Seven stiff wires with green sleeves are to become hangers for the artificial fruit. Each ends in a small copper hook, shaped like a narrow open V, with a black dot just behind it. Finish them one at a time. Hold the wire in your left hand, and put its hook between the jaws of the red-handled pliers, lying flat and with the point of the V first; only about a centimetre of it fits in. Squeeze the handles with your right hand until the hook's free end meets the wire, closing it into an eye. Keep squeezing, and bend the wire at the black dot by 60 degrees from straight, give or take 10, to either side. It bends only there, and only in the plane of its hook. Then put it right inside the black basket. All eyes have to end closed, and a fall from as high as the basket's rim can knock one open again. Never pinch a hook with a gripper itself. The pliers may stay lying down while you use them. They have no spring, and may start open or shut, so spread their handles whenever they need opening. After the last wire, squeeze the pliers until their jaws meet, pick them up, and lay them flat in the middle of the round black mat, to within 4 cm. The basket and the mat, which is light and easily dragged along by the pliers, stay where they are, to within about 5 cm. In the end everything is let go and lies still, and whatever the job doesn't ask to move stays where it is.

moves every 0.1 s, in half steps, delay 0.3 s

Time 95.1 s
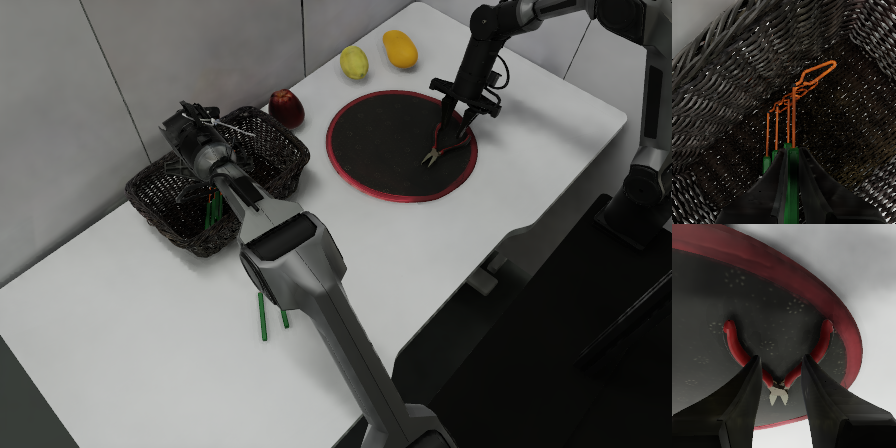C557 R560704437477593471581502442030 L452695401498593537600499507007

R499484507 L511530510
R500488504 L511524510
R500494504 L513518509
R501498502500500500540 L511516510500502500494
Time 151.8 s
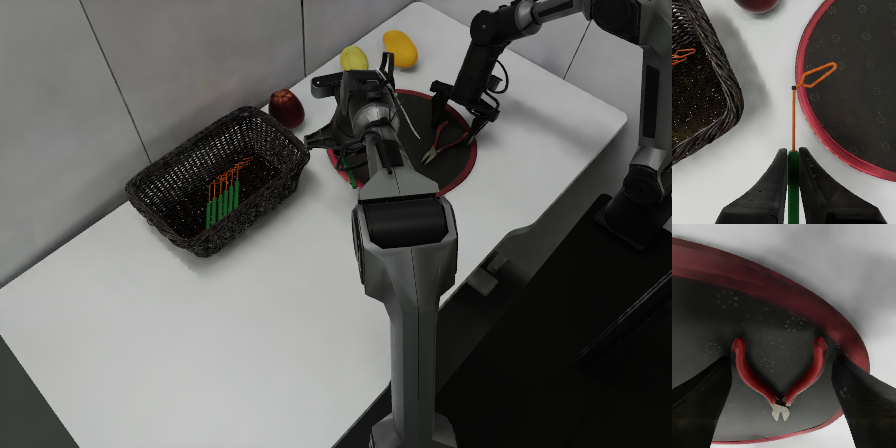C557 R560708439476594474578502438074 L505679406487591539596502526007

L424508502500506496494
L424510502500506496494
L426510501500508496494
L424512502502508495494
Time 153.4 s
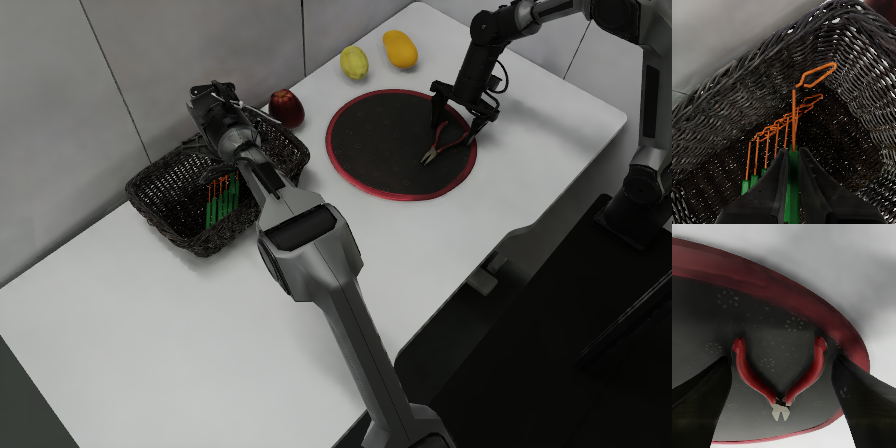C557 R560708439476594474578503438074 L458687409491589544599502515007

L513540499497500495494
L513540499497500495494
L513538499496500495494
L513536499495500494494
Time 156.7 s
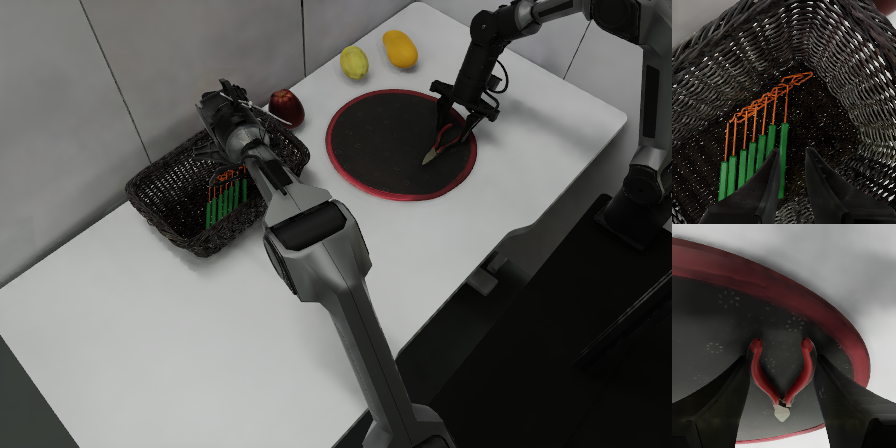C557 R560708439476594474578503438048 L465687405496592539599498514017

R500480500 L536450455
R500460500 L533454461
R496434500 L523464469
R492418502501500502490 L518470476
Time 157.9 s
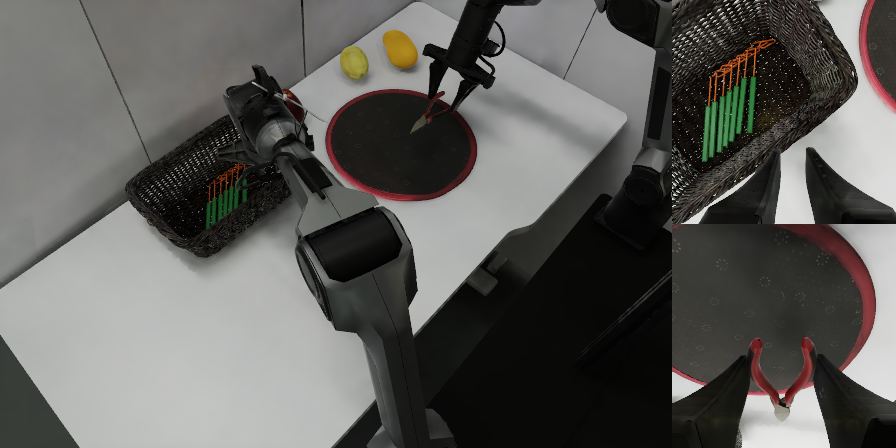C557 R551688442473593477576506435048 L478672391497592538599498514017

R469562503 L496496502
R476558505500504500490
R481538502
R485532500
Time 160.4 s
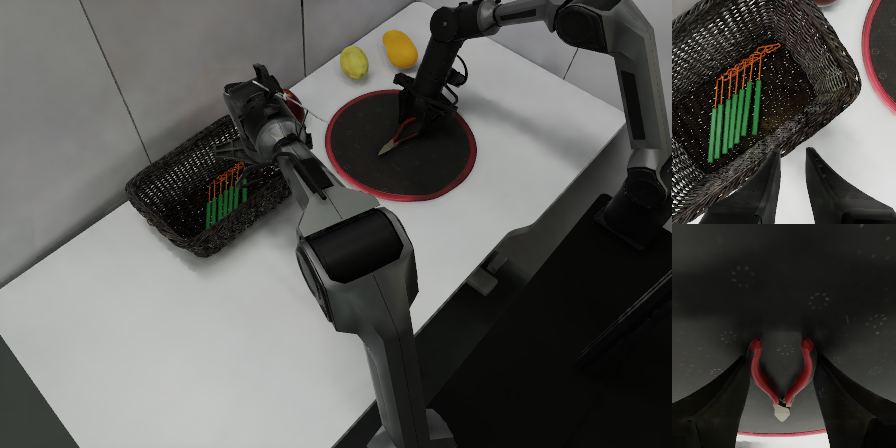C557 R540708443473594477572503430048 L477671392495592539599499515017

R502502499499500498513
R502484499500500500511
R502464499
R502440499
R501416502
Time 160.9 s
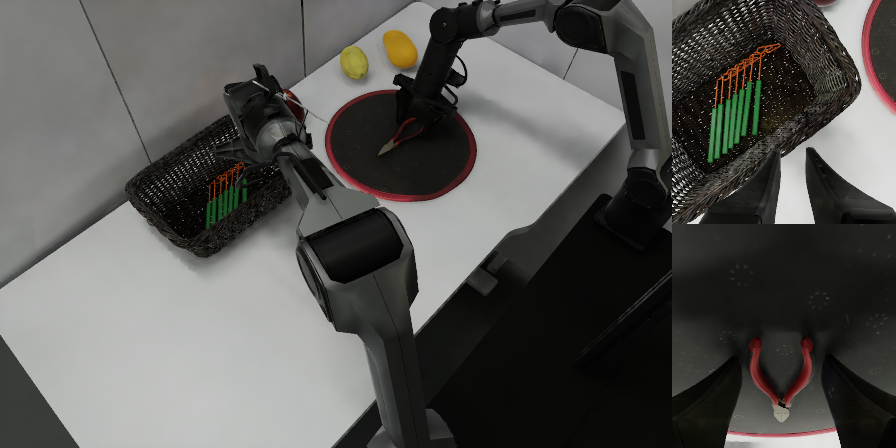C557 R540708443474594477572503430059 L477671392495592539599499515017

R499412507503500503500
R502416508
R503444507
R503466507
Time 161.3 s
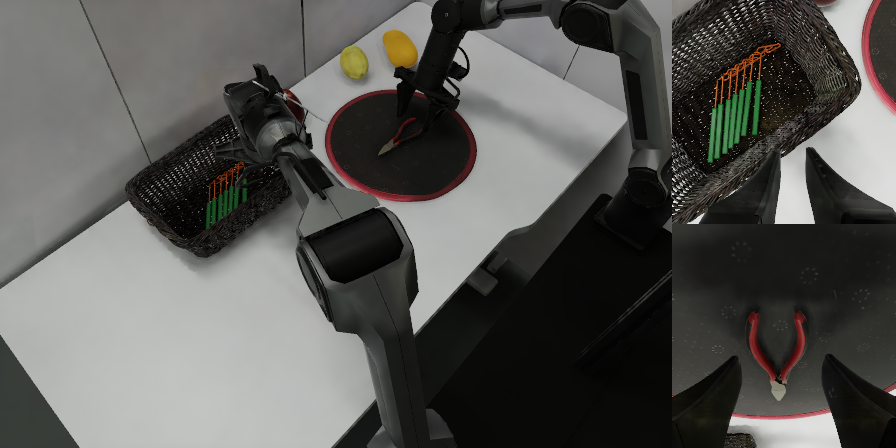C557 R540701442473593475572502430059 L477671392495592539599499515017

R503480507
R503486507
R503486507
R503486507
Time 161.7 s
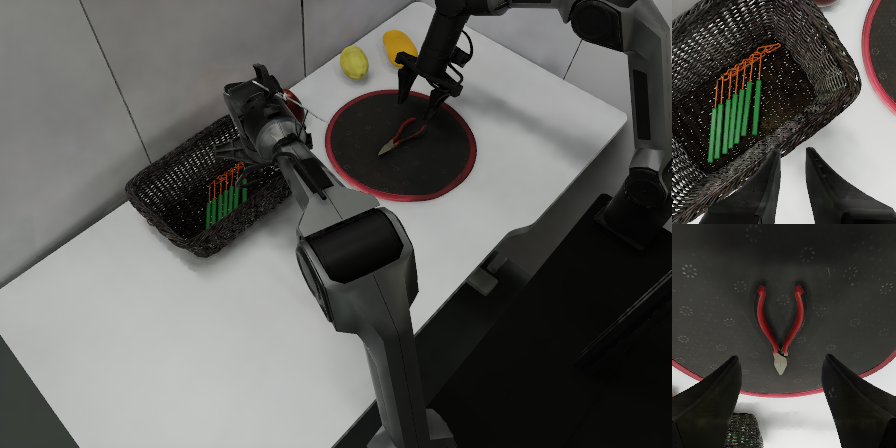C557 R540694442472593475572503431059 L477671392495592539599499515017

R501488506
R500490504
R501496502
R501498502
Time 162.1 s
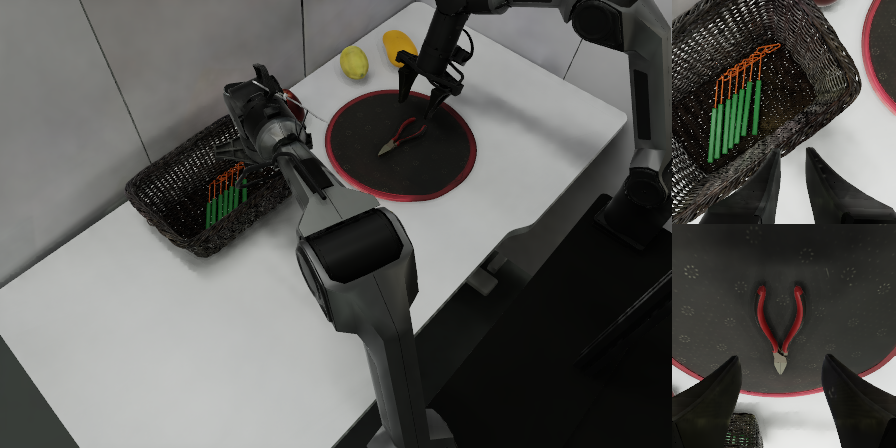C557 R540693443473593476572503431059 L477671392495592539599499515017

hold
hold
hold
hold
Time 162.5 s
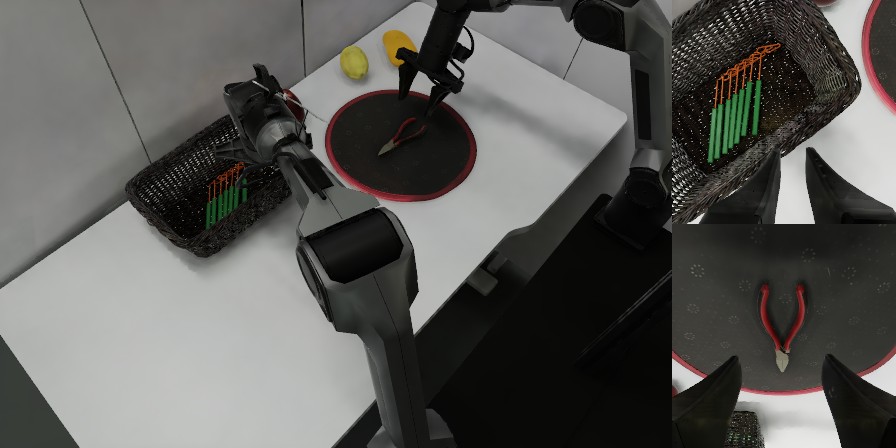C557 R540692443473593477572504431059 L477671392495592539599499515017

hold
hold
hold
hold
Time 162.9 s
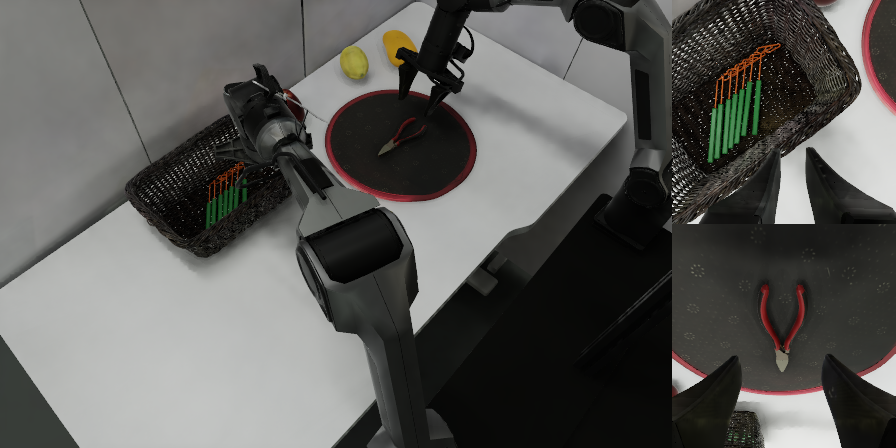C557 R540692443473593477572504431059 L477671392495592539599499515017

hold
hold
hold
hold
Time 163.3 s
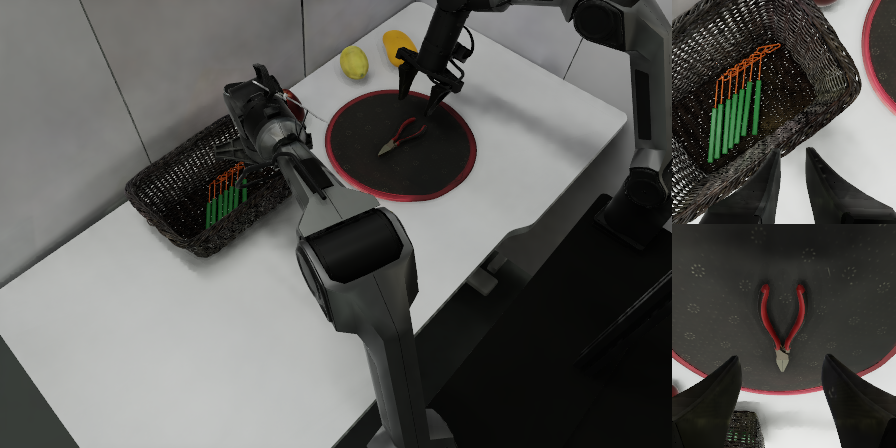C557 R540692443473593477572504431059 L477671392495592539599499515017

hold
hold
hold
hold
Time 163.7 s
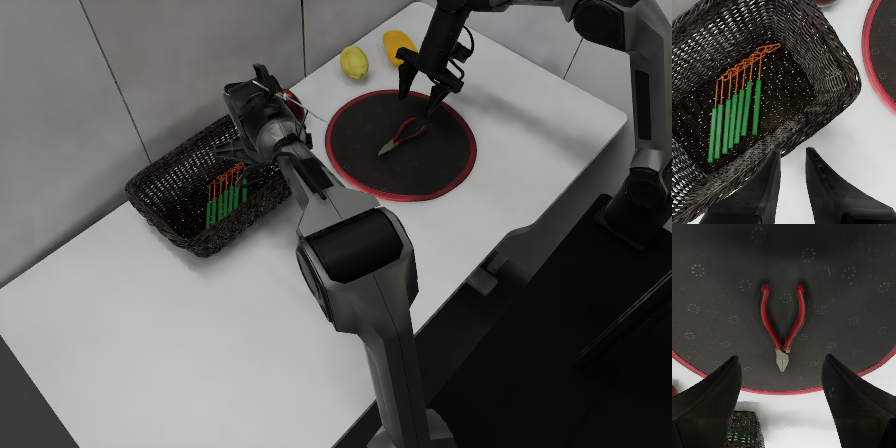C557 R540692443473593477572504431059 L477671392495592539599499515017

done
